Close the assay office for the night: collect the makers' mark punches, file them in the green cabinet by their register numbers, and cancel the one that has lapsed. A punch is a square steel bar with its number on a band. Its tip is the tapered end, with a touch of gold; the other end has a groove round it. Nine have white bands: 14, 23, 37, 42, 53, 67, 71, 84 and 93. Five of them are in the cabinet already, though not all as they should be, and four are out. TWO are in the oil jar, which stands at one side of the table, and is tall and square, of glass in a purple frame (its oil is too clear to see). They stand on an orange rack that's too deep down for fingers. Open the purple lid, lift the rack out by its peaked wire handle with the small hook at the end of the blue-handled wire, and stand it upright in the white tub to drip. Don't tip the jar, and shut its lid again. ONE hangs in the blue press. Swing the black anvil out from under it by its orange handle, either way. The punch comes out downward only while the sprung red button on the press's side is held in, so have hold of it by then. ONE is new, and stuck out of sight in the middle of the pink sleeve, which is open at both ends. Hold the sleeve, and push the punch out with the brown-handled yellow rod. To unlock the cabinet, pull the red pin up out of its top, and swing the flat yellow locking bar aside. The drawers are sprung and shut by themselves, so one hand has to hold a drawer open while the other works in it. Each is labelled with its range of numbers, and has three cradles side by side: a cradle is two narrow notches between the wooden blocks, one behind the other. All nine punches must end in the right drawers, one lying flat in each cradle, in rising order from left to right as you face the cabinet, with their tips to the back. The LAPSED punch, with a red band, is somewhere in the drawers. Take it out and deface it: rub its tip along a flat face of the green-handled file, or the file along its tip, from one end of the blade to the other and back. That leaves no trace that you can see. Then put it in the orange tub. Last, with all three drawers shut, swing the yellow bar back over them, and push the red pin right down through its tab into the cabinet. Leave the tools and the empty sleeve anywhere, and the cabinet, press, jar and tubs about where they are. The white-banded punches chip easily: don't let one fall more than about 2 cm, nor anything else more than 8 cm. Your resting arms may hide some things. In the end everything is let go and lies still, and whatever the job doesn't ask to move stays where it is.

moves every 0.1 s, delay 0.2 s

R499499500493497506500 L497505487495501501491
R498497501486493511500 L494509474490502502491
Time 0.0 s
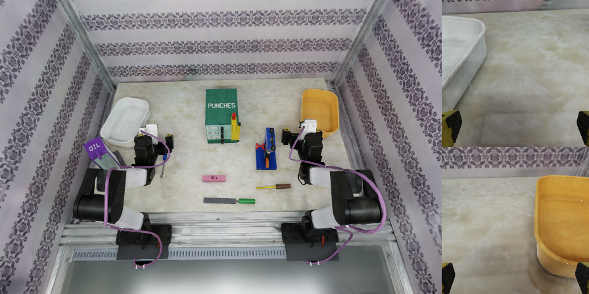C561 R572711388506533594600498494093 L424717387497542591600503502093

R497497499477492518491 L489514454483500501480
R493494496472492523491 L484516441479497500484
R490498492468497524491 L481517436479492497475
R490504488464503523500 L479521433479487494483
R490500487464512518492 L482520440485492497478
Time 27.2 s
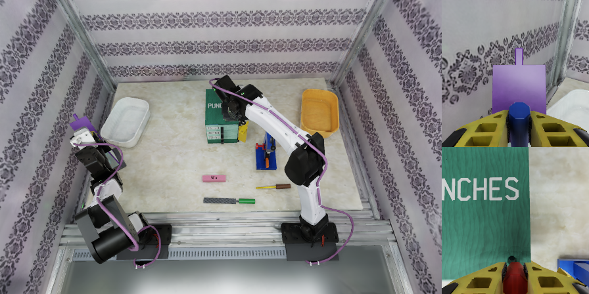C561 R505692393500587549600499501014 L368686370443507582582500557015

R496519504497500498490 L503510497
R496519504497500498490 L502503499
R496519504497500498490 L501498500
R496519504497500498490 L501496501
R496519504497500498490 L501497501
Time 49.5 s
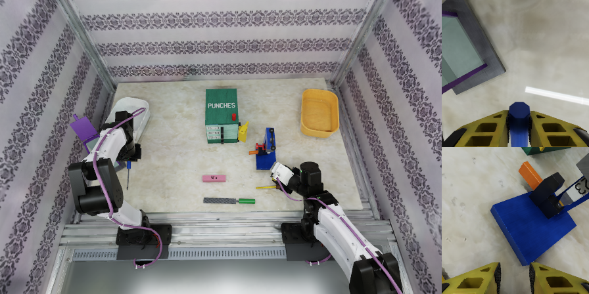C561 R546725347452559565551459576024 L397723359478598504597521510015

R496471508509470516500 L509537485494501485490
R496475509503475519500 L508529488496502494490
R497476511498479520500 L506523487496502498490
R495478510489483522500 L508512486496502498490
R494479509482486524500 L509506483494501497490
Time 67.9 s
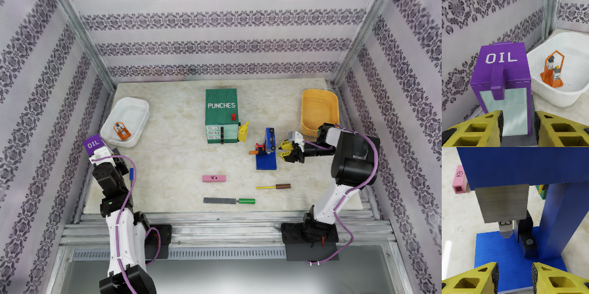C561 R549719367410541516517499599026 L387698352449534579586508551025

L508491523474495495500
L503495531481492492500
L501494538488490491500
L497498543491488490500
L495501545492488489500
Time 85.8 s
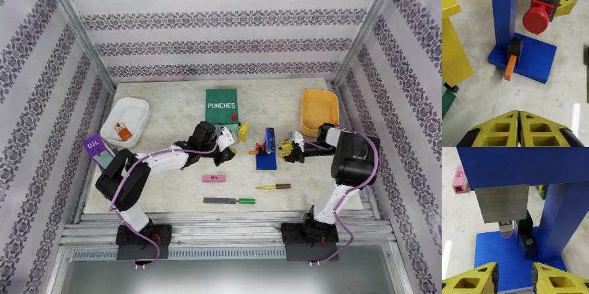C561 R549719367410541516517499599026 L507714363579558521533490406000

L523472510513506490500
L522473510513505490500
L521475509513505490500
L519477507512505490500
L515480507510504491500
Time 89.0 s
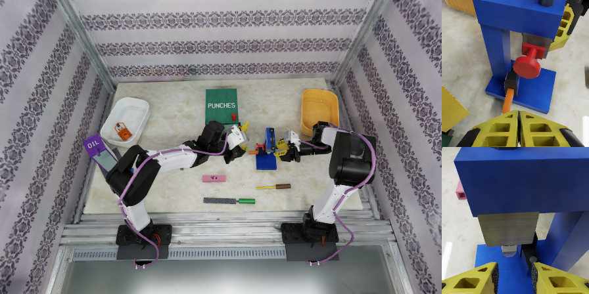C561 R544718367408538512512497599026 L518711366583550523529497404000

R485504498496497503500 L509494506
R489504499496498503500 L504496507
R493504500497500503500 L503496507
R494503501497500503500 L503495507
R495503500498500503500 L503496507
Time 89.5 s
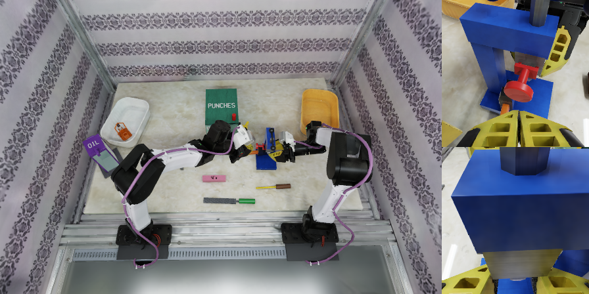C561 R539718366407537508508498600026 L522709365584549522527498404000

R495503500498499503500 L503496506
R495503500498499503500 L501498504
R495503500 L500500502
R497501500
hold
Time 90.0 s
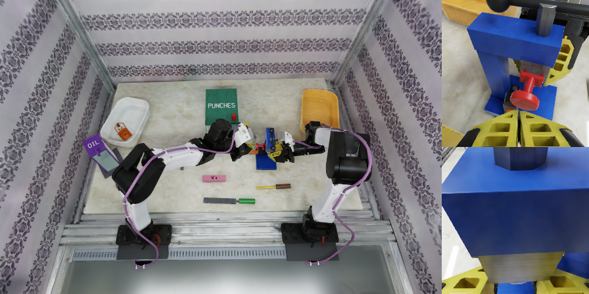C561 R538719366407536507508500600026 L523708367584548524528499404000

hold
hold
hold
R500499500500500500495
R500499500500500500495
R500499500500500500495
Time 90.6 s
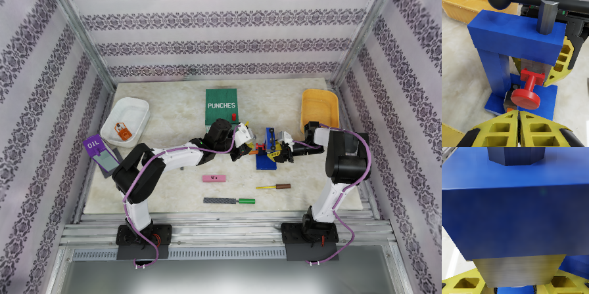C561 R538719366407535507508501600026 L523708367584549524528499404000

R500499500500500500495
R500499500500500500495
R501499500501500500495
R501499501501500500495
R501499500501500500495
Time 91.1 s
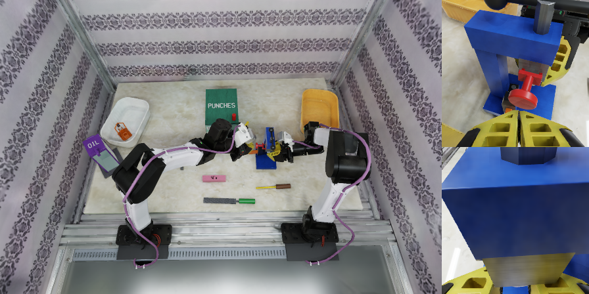C561 R538719366406535507508501600019 L523708367584549524528499404000

R501499500501500500508
hold
hold
hold
R500499500500500500514
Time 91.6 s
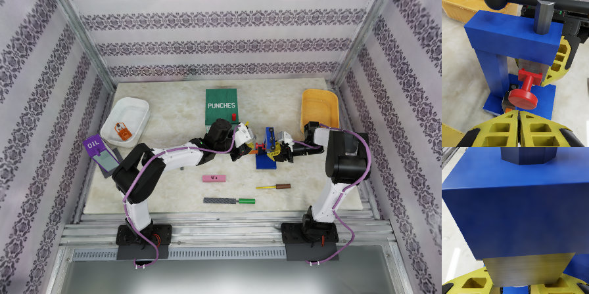C561 R538719366406535507508501600019 L523708367584549524528499404000

R500499500500500500508
hold
hold
hold
hold
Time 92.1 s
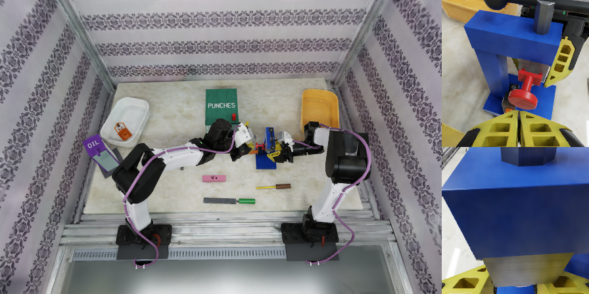C561 R538719366406534507508501600027 L523708367584549524528499404000

hold
R501502504501500499500
R501505508502499499500
R501504507501500499500
R501504505500500499500
R501504502
R501504502
R501504502
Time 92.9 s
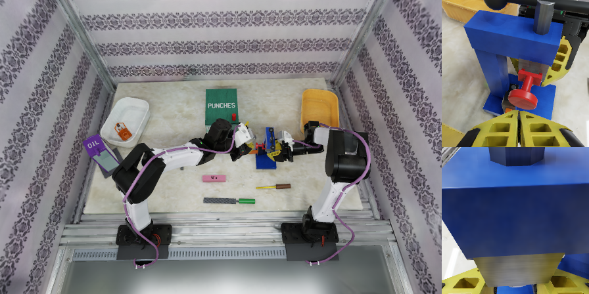C561 R538719367406534507507500600027 L523708367584549524528499404000

R501504502
R501504502
R501504502
R501504502
R501503502
R501502501
R501502501
R501502500
R501502500
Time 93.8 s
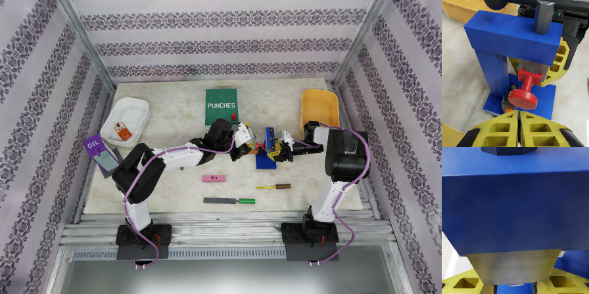C561 R538719367406534507507500600027 L523708367584549524528499404000

R500502500
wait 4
R500501500499500500495
R500501499499500500495
R500500499499500500495
R500500500499500500495
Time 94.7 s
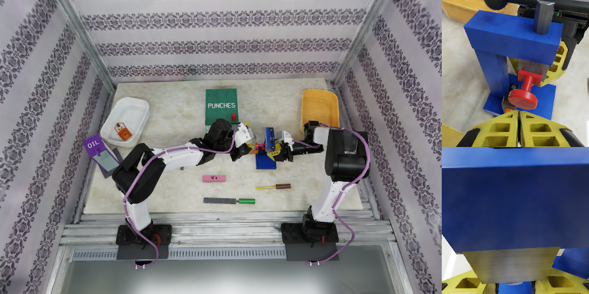C561 R538720368407535507507500600023 L523708367584549524528499404000

R500500500499500500495
R500500500499500500495
R500499500500500500495
R500499500500500501495
R500499500500500501495
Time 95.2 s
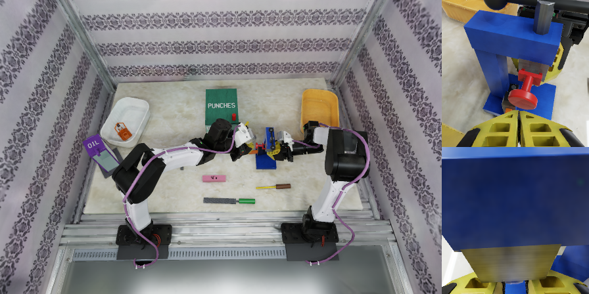C561 R538720368407535507507500600014 L523708367584549524528499404000

R500499500500500501495
R500499500500500500495
R500499500500500501495
R500499500500500500508
hold
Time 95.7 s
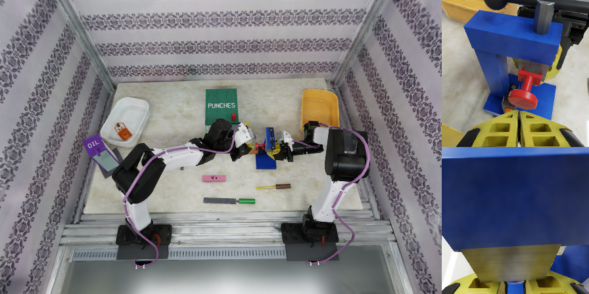C561 R538720368407535507507500600012 L523708367584549524528499404000

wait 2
L503501500
L505502499499500501500
L508502499
L510502498
L511501497
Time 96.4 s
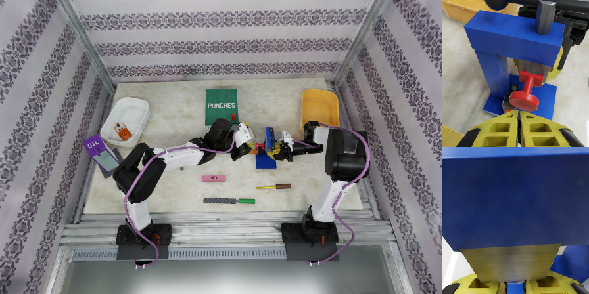C561 R538720367407535507507500600012 L524708368584549524528499404000

L511500497500500500500
L509500497
L506500497
L505500498
L505500497
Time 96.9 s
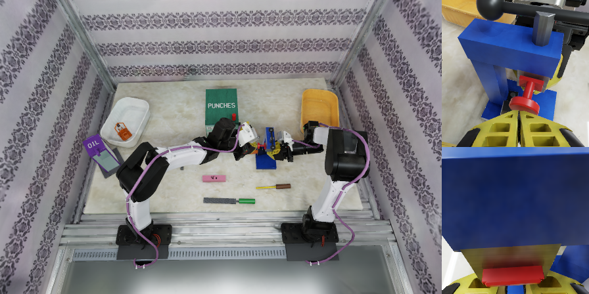C561 R538720367407535507507500600012 L527708368584549524527499404000

L505500497
L504500497
L503500498
L502499498
L502499499
L502499499
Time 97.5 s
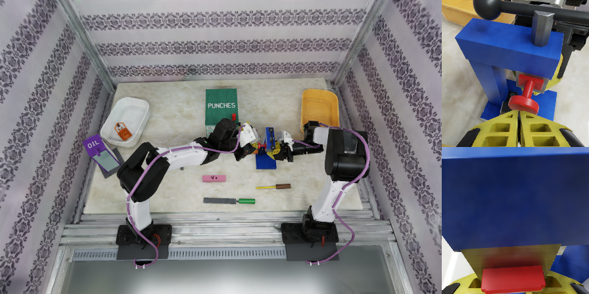C561 R538720367407535507507500600012 L527709368584549524528500404000

L502499499
L502499499
L502499499
L502499499
L502499499
R500506497 L502499499
R499512494499500501500 L502499499
R499516495 L502499499
R499521496500500500500 L502499499
R500522498 L502499499
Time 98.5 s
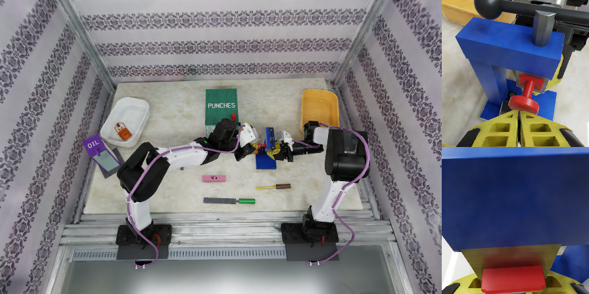C561 R538720367407535507507500600012 L527709368584549524528499404000

R500521500 L502499499
R500517500 L501498499
R500514500 L501497499
R500512500 L501497499
R500511500 L501497499
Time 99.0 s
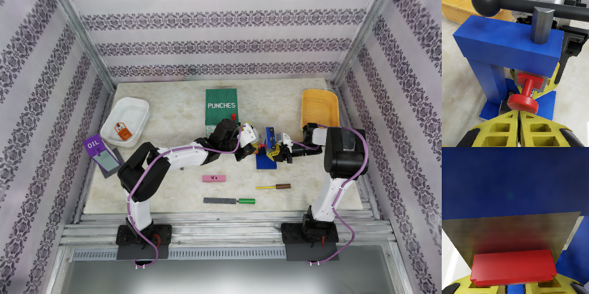C561 R538724367406535506507501600012 L527709367584549524528499404000

R500511500 L501497500
R500511500 L500497500
R500510500 L500497500
R500506500 L500498500
R500503499 L500498500
R500501497 L500498500
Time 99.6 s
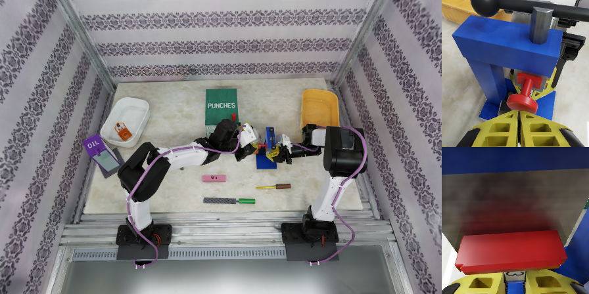C561 R538726368407535507507500600012 L528709367584549524528499404000

R500500496 L500498500
R500500497 L500498500
R500499497 L500498500
R500499497 L500498500
R500499497 L500498500
R500499498 L500498500
R500499498
hold
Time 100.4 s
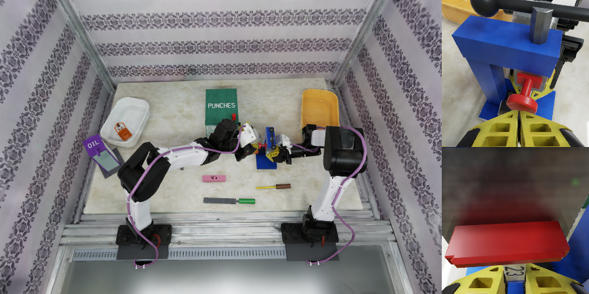C561 R538727368407535507508499600012 L528709367584549524528499404000

hold
hold
hold
hold
hold
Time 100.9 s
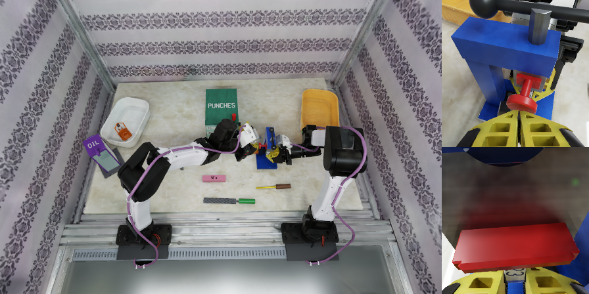C561 R538727367407535507508501600012 L528709367584549524528499404000

R510500499500502497506 L489496499501501499506
R520500497499504494500 L477493497502503498500
R528499493497506491500 L467495497501502499500
R532496490497508488500 L460498496499499501500
R533490478496509483500 L453504501491486503514
R533487468494511479500 L445514504482472506506
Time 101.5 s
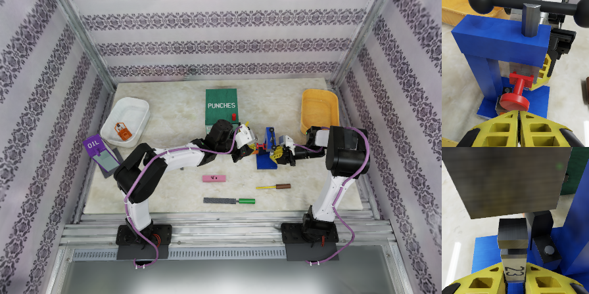C561 R544728366409540509512505599012 L524708365586546521524498403000

R524489458494510477500 L437523504473460507500
R514493453493509475500 L432526506468450508500
R499497458494507474500 L423531506466446509505
R491497467495506472500 L415535505466444510505
R479496479496504473500 L404536504470447515505
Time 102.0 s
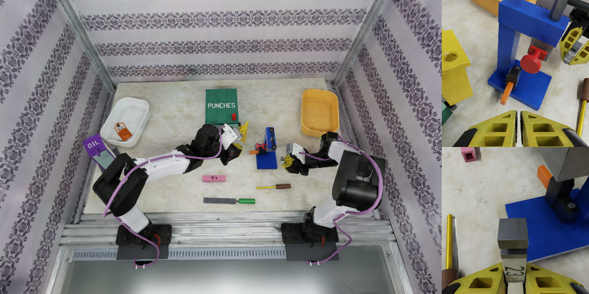C561 R552723352424562518524502597012 L510706364580549535549480415003

R475496487496504474500 L394535504472450520500
R473501490495502475500 L391526508479463525505
R472504493495499475500 L392520509485476529500
R468499502499494474500 L399515512489486528500
R463494511503489474500 L409507514494494526500
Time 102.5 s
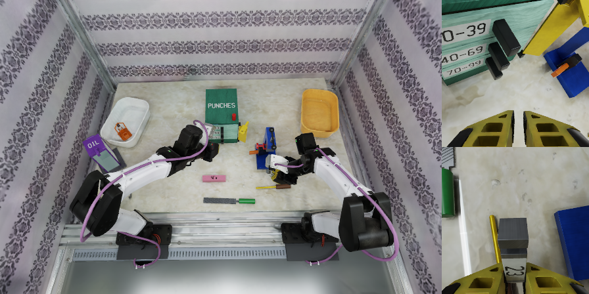C561 R540722339446584507515502599012 L484707368554566553584468456009

R456492516507483474500 L411505517494492523505
R454493516510478474500 L412505518492489520505
R445491522517471479500 L410506516487482517505
R439490527523465484500 L408509515481476515500
R434489531527460487500 L408515509475475515505
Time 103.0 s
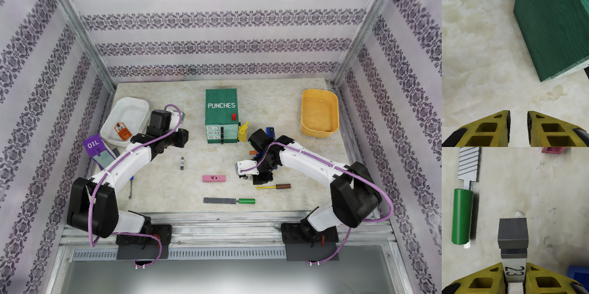C561 R520722338475597495485502599012 L452704382530574561595484472015

R432488532529457488500 L408517504471476515500
R431489531528457487500 L407515504474481519505
R433489530526457485500 L407513505477487523500
R435492528525459484500 L405510510484490529500
R437495526524460483500 L403507515490492533500
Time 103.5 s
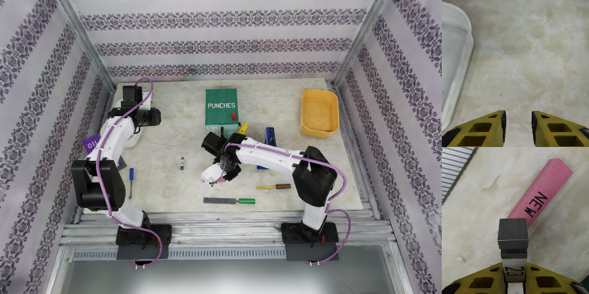C561 R491720345490599511436485575012 L421699398507582557600492499022

R440503521523464483500 L404513510491483527500
R441509518522467483500 L404518507491474519500
R449518514519475487500 L418530496487463503500
R456523513516481491500 L433540484483455489500
R470525512512489497500 L454546471480452478500
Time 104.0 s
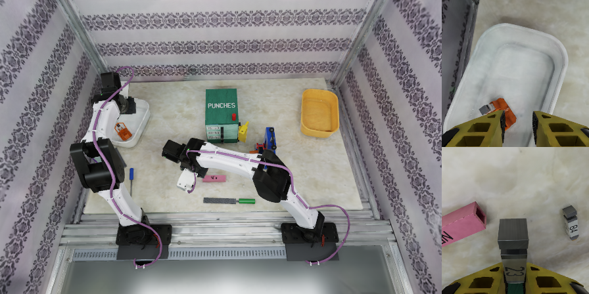C561 R464723350496596529407486533012 L391699411478581555598515516022

R476524512510495502500 L470551460477452472500
R481517512508499505500 L477543465480463479500
R482514511508500506500 L478533475485473487500
R486516506505500505500 L484524476486483494500
R490518502503500503500 L488520473487489497500
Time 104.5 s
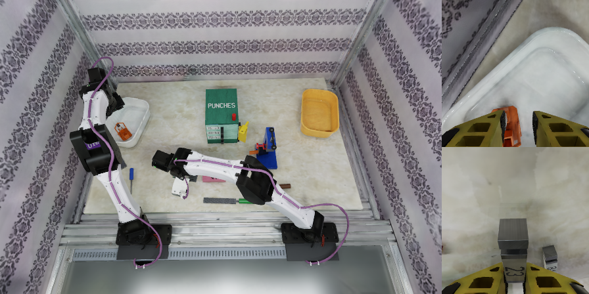C561 R456732350497594534403490520012 L376708415477589540582496557022

R491515502503500503500 L490519469486492498500
R489510503503500503500 L490520468485493499500
R488507503503500504500 L490520468485493499500
R488505504503500504500 L490519468485494499500
R487504504504500504500 L491519470486495499500
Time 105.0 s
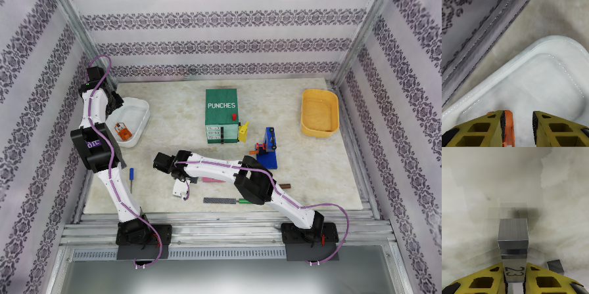C561 R457736350498594534403490520012 L375708417477589539578493562022

R488504504504500504500 L494517474487496499500
R489504503503500504500 L498515480489497500500
R492501503503500503500 L502512485491499500500
R495500503 L503506491494500500500
R499500502 L503502495
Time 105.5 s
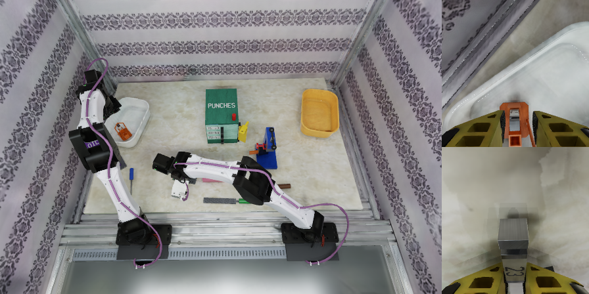C561 R454737350495594535403487520012 L372712411476592530575498567022

R501500502 L502500499
R502500502
R502500501 L501499502
R502501501 L501498503
L500498503
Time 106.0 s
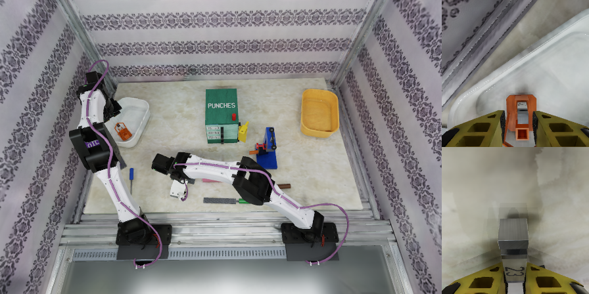C561 R453737351493593536403486519012 L372713408476594525574501567022

L499498502
L499498502
L500497502
L500498502
L500498502
L500498502
L500498502
L500498502
L500498502
L500498502
R501495499499500499490 L500498502
R501490498 L499498502
R499489498499500499515 L500499501
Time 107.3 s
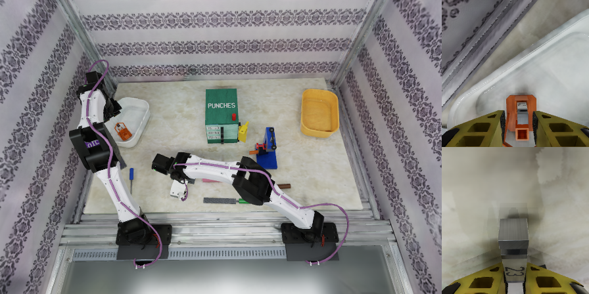C561 R453737351494593537403486520012 L372713408476594525574501567022

R498489499500500500515
R497489499500500500512
R499493499
R499493499
R499494499
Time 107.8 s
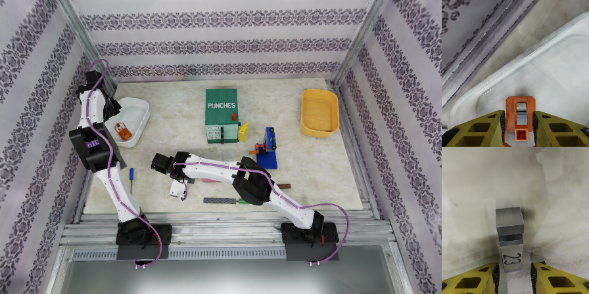C561 R453736351495593536403487520025 L372713409476593526574500567022

R501483501500500501500 L502509497496499496500
R503473504500501502500 L505516494492498492500
R506466501498500502500 L509524490487496488500
R507460498497499501500 L515531483483495485500
R513457497497492502500 L513529482484495486500
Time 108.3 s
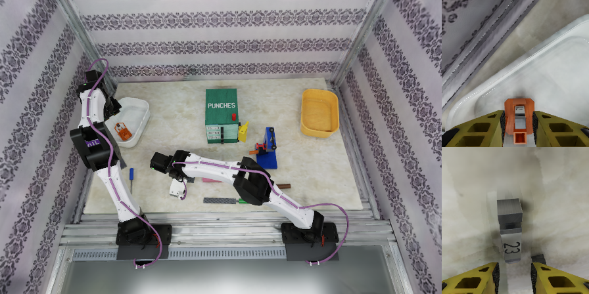C561 R453734351496593536403488520025 L372714410477594525574501567022

R518453496497485503500 L511525483486496488500
R529453492495481506500 L507519487489497490500
R533453493494481511500 L504517490491498491500
R535459493490488518500 L501516491493498493500
R534466492487495524500 L500516491494497494500
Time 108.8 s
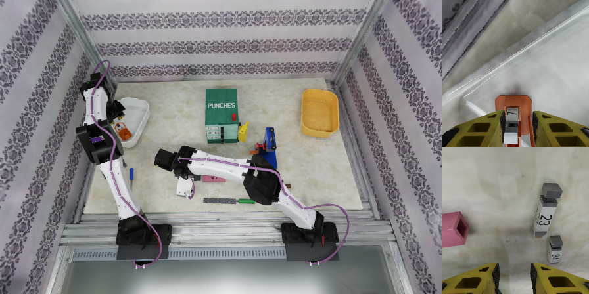C561 R462725347497595531401493510025 L374723410487598513573501568022

R535474490486501527505 L502512490494498495500
R535479488486504529505 L502508491495498495500
R536481488489507530500 L503505491496498496500
R535481489492509531500 L503504490496498496500
R537481490492518533500 L503504489495498496500
